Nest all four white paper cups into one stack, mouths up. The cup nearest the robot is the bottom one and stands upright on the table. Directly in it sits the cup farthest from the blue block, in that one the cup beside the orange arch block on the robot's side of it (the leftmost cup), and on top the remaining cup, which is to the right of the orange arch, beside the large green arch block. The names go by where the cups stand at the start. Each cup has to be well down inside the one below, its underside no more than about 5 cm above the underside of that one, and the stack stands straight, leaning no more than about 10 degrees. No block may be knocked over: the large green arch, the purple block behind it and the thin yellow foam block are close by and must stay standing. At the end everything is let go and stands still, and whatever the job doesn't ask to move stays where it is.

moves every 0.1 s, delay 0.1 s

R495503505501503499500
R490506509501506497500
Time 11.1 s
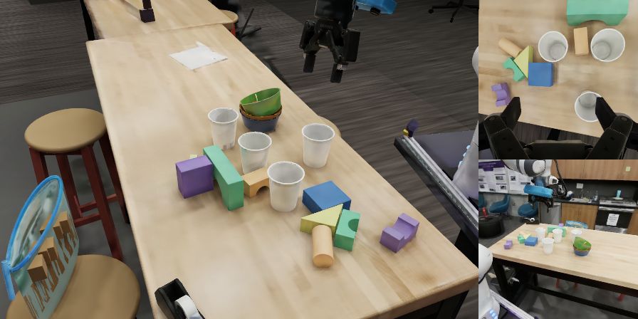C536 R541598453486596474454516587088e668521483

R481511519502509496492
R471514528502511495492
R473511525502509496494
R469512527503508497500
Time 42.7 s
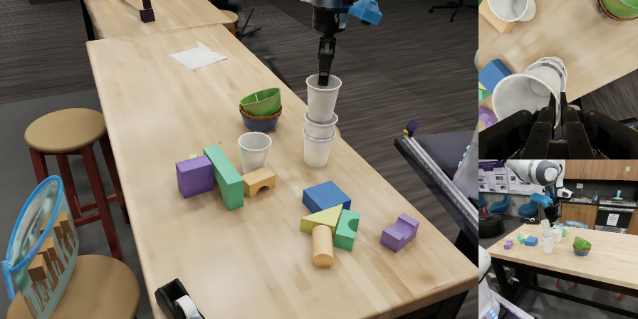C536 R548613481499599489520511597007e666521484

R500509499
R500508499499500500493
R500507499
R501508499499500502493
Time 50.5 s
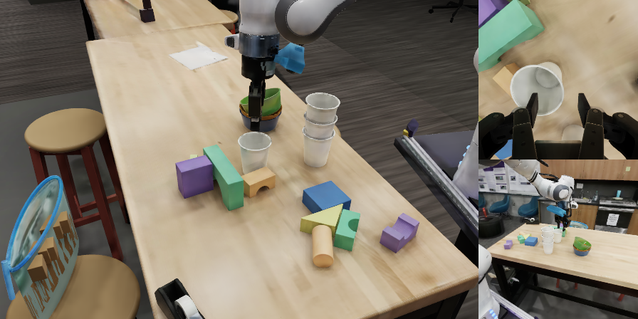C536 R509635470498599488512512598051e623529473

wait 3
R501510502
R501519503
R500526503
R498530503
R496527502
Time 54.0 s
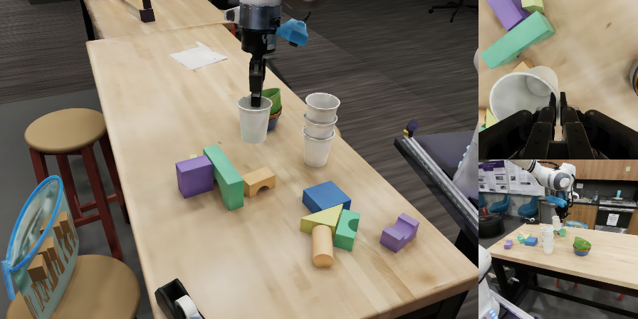C536 R509618469497599485511515598007e628526475

R518433511504502498494
R528438514504502498494
R540458517504503498494
R550475519503503498494
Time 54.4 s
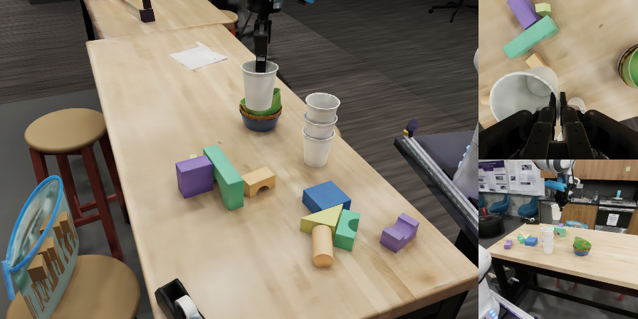C536 R512597470497599485510515598006e634524476

R554489519503503498494
R559499519503503498494
R562503518503503498494
R563504517503502499494
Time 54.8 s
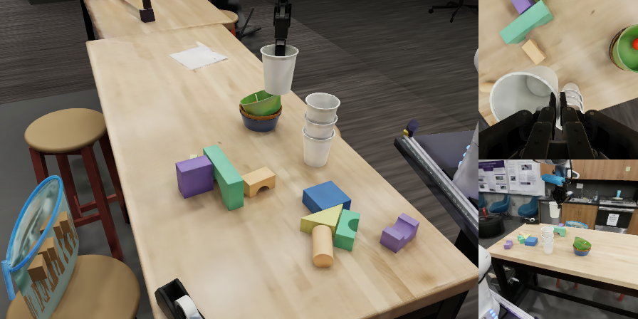C536 R521592474498599486510514598006e643522478

R561506516503502499494
R556508514502502500494
R548509513502502500494
R539509511502502500494
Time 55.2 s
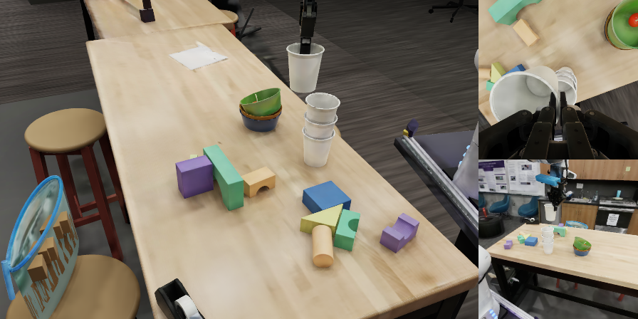C536 R537592477499599486511514598006e657520481

R529512509503502501494
R522514508503502501494
R518515508503502501494
R515515508503502501494
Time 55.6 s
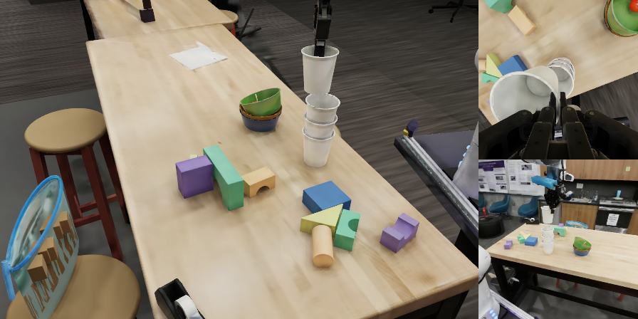C536 R544594478500599485511514598006e664521483

R514513508503502501494
R512510508503502501494
R510510508503502502494
R509510508503502502494
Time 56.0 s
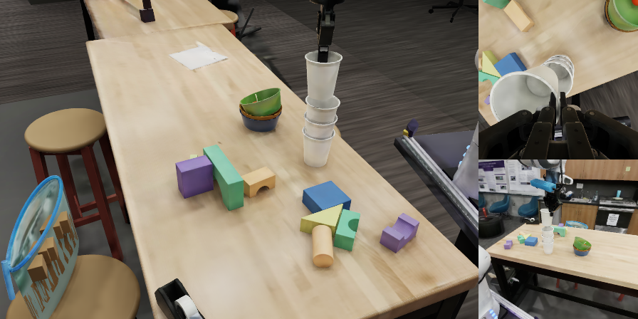C536 R546598479500599485511514598006e666521483

R508510508503502502494
R508508507503502501494
R507505507503502501494
R507503507503502501494
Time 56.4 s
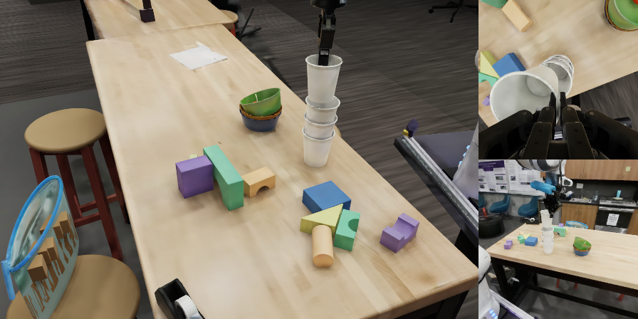C536 R546599479500599486511514598006e667521483

R506503507503502501494
R506503507503502501494
R506502505502502501494
R505501503
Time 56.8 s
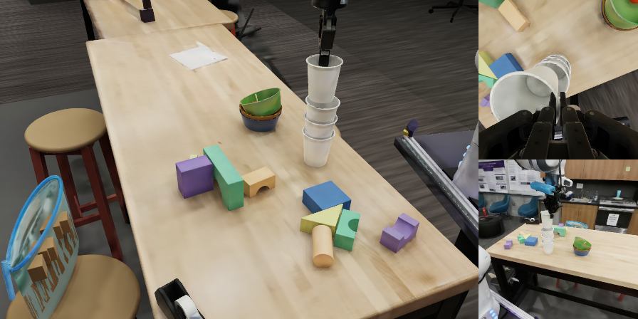C536 R547600480499599487512513598006e667521483

R503500501
hold
hold
R498501499
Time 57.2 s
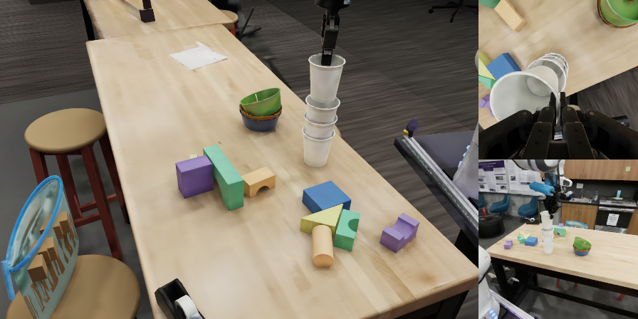C536 R549600481498599488513512598006e669521484

R498501499
R498501499
R498500500
hold
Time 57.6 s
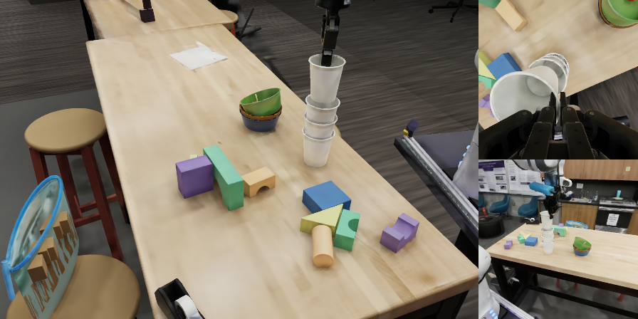C536 R548600481498599488513512598006e669521484

hold
hold
hold
hold
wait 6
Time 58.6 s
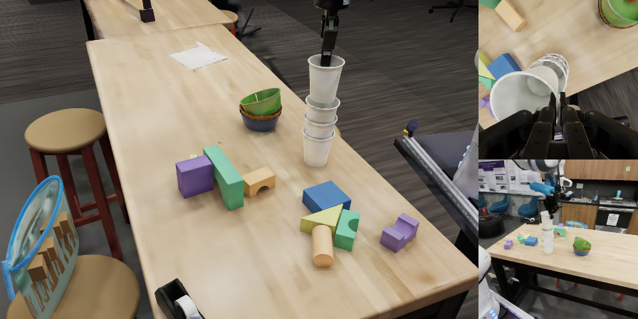C536 R548600481498599488513512598006e669521484

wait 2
R501501501
R500502502
R500505502500499499494
R500508502500499498494
R500510501500499497494
